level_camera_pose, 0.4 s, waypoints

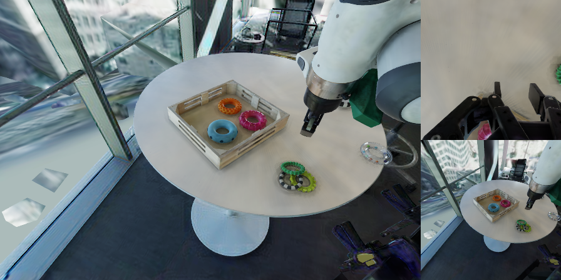R 275 376 408, 20 94 26, -49 33 -81, 41. Camera 479, 1 73 69, 100 -1 0
R569594352520594526451533419041

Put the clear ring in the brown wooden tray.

R612598343524595519426531441041
